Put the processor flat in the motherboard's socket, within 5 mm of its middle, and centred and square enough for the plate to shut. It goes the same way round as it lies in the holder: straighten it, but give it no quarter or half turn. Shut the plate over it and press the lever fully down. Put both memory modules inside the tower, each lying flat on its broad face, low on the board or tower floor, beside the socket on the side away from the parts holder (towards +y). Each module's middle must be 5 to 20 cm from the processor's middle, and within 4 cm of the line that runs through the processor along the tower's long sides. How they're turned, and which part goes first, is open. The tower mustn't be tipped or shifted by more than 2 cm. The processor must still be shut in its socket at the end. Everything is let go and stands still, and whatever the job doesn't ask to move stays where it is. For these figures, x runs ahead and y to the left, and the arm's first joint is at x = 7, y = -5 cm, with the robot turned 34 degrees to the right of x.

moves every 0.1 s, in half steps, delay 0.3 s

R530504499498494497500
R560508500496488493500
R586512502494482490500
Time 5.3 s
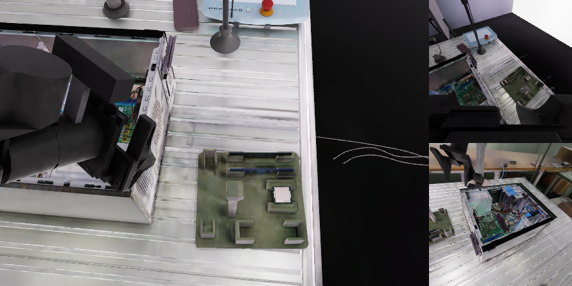C563 R468609299549567556576499435074

R571518508493482492500
R567524513493476492500
R568522514492474491500
R588518512493472488500
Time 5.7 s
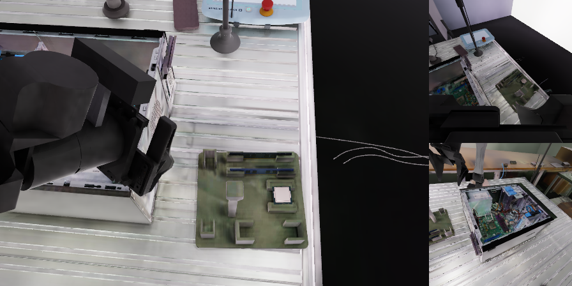C563 R479609298550566556578494438074

R570518511495478491500
R569520512493476492494
R571522512492474491494
R588522512492472491500
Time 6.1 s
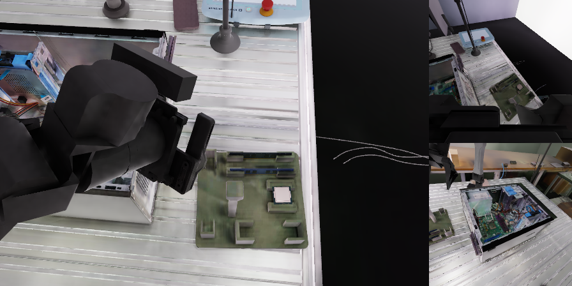C563 R489611298549565559582490443074

R568526507493478492500
R567528505492478493500
R570528506493476492500
R587526508492474491500
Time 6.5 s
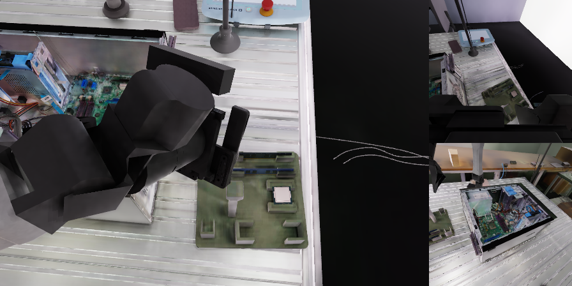C563 R501612299547564561586484451069

R567532501493478495500
R564542500491476496495
R564548503490474494495
R577552502489472493500
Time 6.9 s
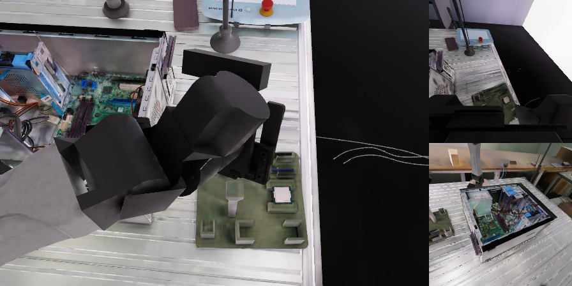C563 R514613300545562564589477460067

R556556498490478499500
R548572496489480504500
R542584497486478508500
R546592499485478511500
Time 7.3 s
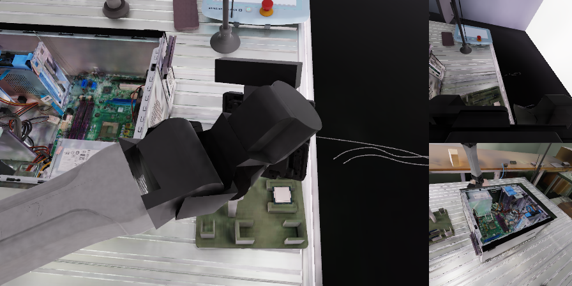C563 R524615301543561567590471468063

R532614491483484523500
R514632485480490534500
R498626485481492539500
R485628486481494539500
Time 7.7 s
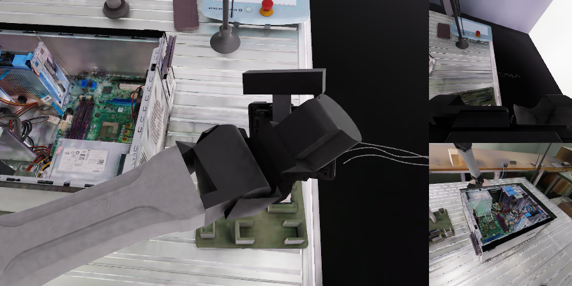C563 R534622302539562567592468476063

R477624483482496538500
R472620484484496537500
R475596484487496530500
R478588485488498527500
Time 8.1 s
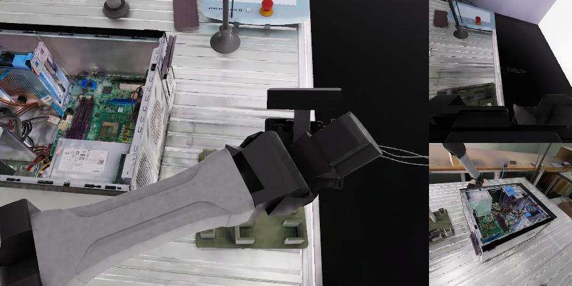C563 R536637302530572563596478480063

R478580485489498525500
R480576486489498525500
R479578487489498525500
R478574485489498525500
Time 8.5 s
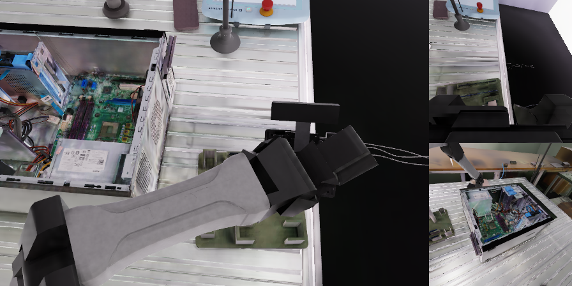C563 R535644301525575561597484481063

R475572484490498522500
R478566485490498522500
R478566485490498519500
R478570485490498522500
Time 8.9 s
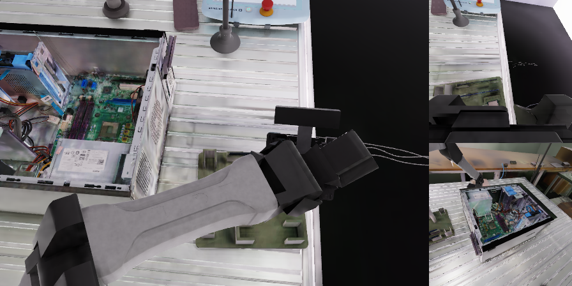C563 R535648301522577560597487481063

R475566484490498522500
R475562484490498519500
R475554484492498518500
R478550485491498517500
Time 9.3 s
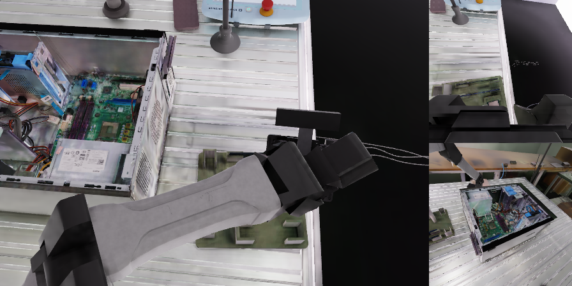C563 R535650301520578559598489481063

R478550485491498517500
R478550485491498517500
R480544486493498516500
R484532488494498510500
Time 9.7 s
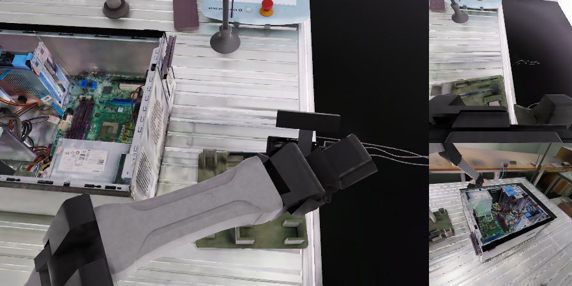C563 R534651301519579559598490481063

R492514493497500506500
R500500496
hold
R503498498
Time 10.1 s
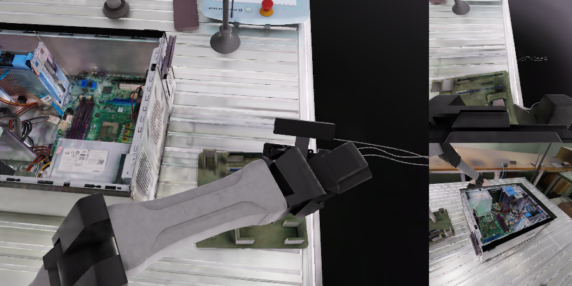C563 R531657300513582556598496483063

R506496499
R505496502
R505496502
R504496502
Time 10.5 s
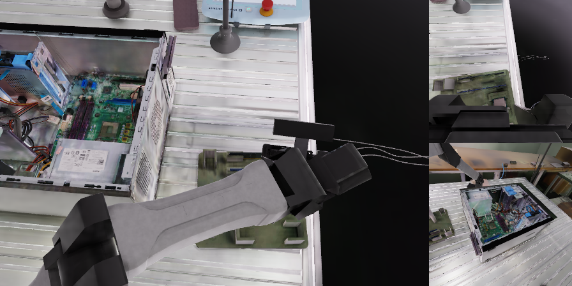C563 R531657299512582556598497483063

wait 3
R499512498501498502500
R497524495501496506500
R495530491500494509500
R493528492500494509500
R491522496499494507500
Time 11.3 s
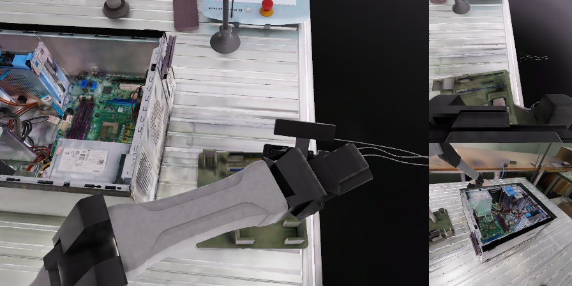C563 R532658299512582556598497483063

R489514504501494506500
R491510508502494503500
R492512509502496503500
R492516509503496505500
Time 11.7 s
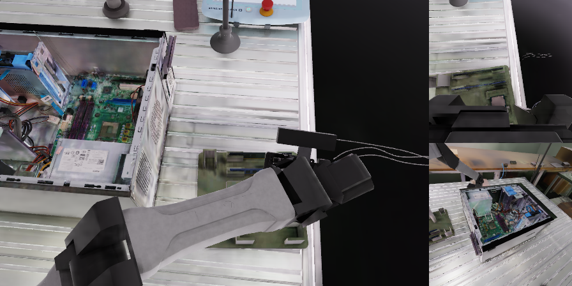C563 R532662297509583555599500483063

R493518511503496505500
R493516511502496503500
R493508511
R493500511
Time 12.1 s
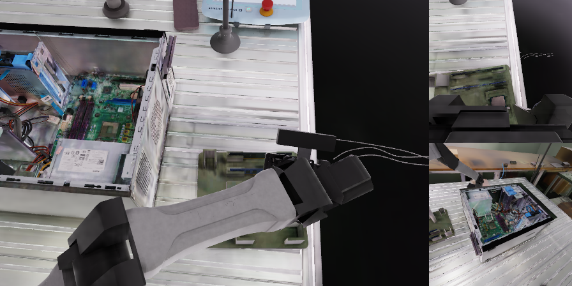C563 R532664297508583555599501484063

R494498510
R494498510
R494498510
R494498510
R495498507
R496498505
R498500504
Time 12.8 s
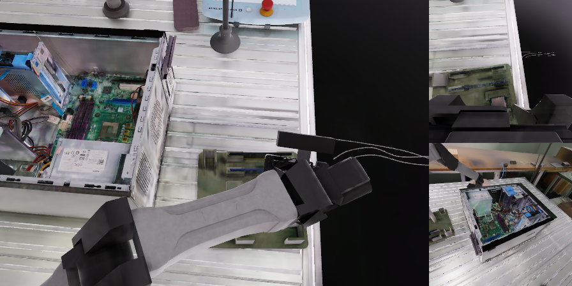C563 R531665297507583555599502484063

hold
hold
hold
hold
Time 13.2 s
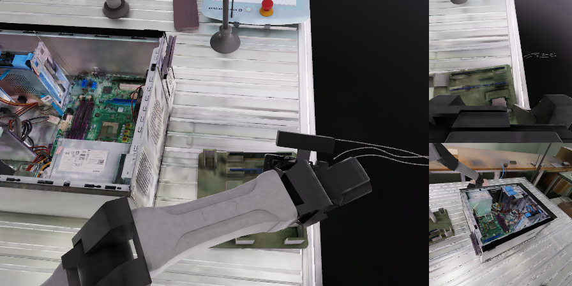C563 R531665298507583555599502485063

hold
R503496501
R503494501502500499495
R503494501502500499495
R503494501502500499493
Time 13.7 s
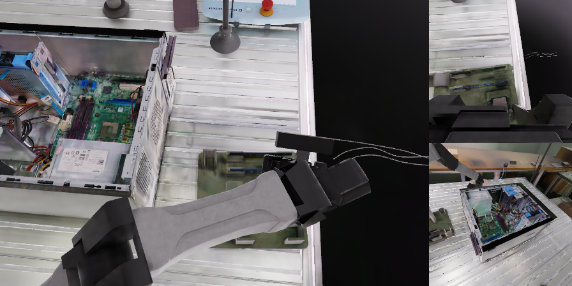C563 R531666298506583555599503485062

R503494501501500497493
R503496501501500497493
R500496500500500500493
R499496498500500500495
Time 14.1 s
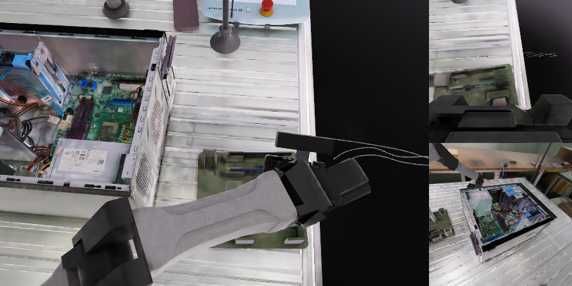C563 R531666298506583556599502485048

R500494500500500500493
R500494500500502500493
R500494500500502500495
R500494500500502500493
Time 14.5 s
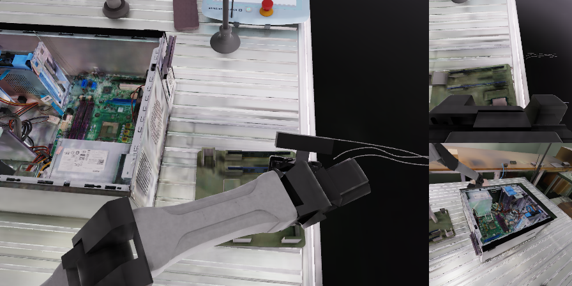C563 R531666298506583556599502485042

R500494500500502500495
R500494500500502500495
R501494497500502500507
R499496498
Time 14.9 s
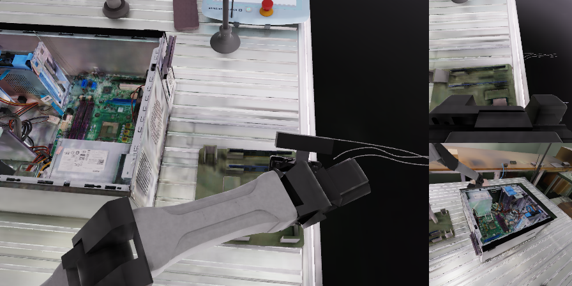C563 R531666298506583556599502485040

R500496500
R500496500
R500496500
R500496500
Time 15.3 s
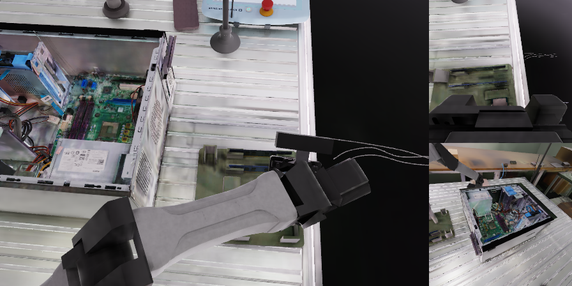C563 R531666298506583556599502485040

R500496500
R500496500
R502496499
R502496499
R502496499
hold
R500496500
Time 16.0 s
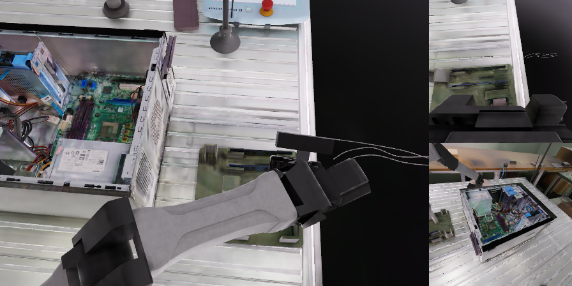C563 R531666298506583556599503484040

R500496500499498498514
R500496500499498498512
R502496499499498498507
hold
R499506498
R499506498
R499506498
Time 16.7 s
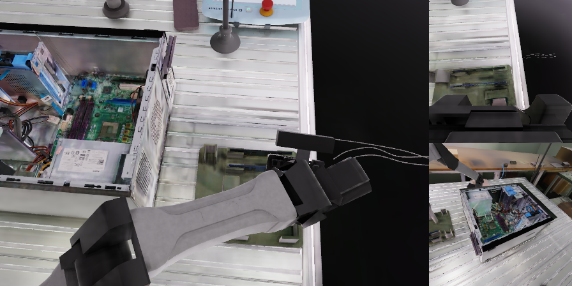C563 R531665298507583556599502484050

R497500499
R494496501
R494496501
R495496503
R495496503
R495496503
R495496503
R495496503
R495496503
R497496502
R497498502
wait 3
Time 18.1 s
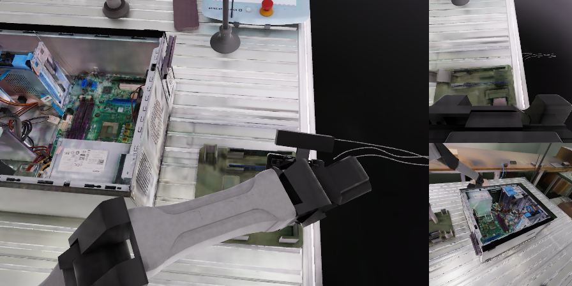C563 R531664298507583556599502485050

hold
R500504500500500500496
R498506501
R498506501500500500495
R498506501500500500493
R501506502500500500493
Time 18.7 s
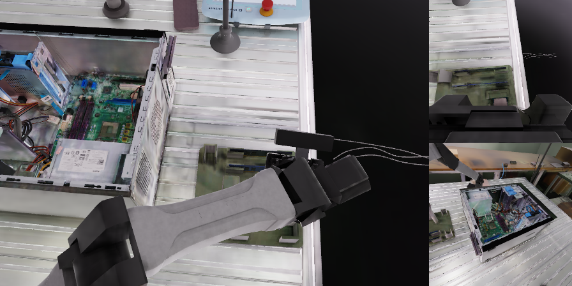C563 R530664298507583556599502485043

R500506500500500500493
R500506500500500500493
R500506500500500500495
R501506502500500500493
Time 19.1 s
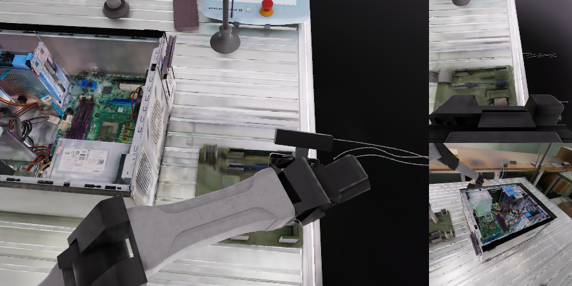C563 R530664298507583556599502485037

R503506501500500500495
R503506501500500500495
R503506501500500500507
R503504501
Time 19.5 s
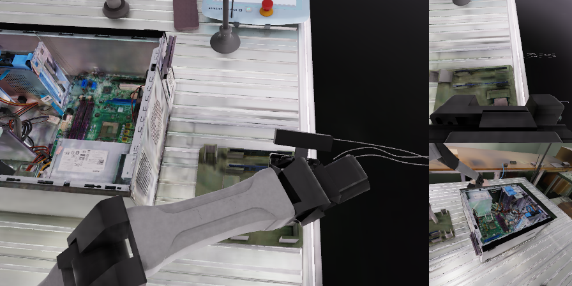C563 R530664298507583556599502485036

R503504501
R503504501
R503504501
R503504501
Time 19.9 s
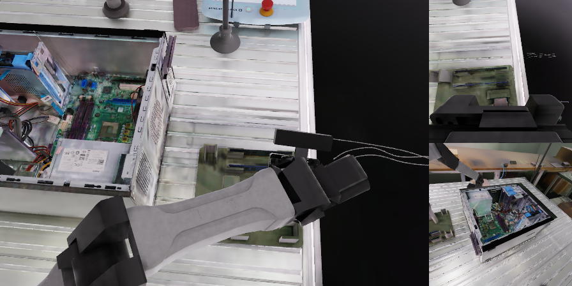C563 R530664298507583556599502485036

R503504501
R503504501
R503504501
R501504502
R501504502
R503504501
R501504502
R503484501502500496500
R503464501505500493500
R503430501508500486500
R503398501511500480500
R504352502517500470500
R507316505523500459500
R507350505520500466500
R498356508521500465500
R487366510522500467500
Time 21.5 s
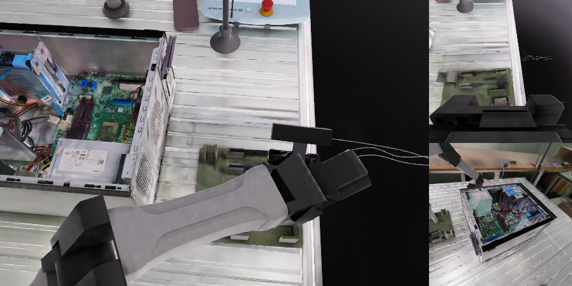C563 R530651298514580559599494485036

R451374519520500475500
R430364535519500477500
R416384546514500485500
R411414546509502495500
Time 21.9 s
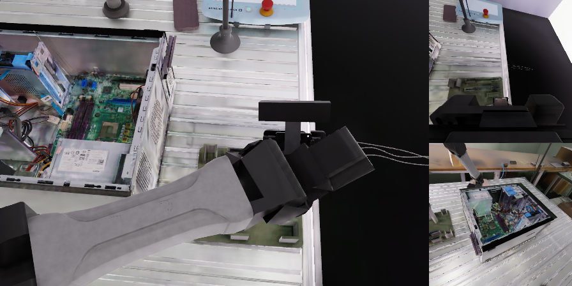C563 R528631299528571565596477484036

R412450536501504506500
R437480515497508511500
R432498506494510515500
R419502502494510517500
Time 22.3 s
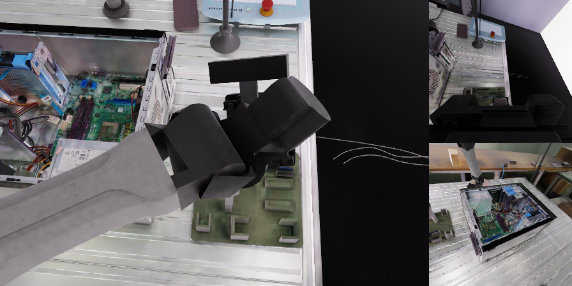C563 R516617309530566569595472486036

R399498509493510520500
R414488507494508515500
R414486507496508514500
R412492504494508515500
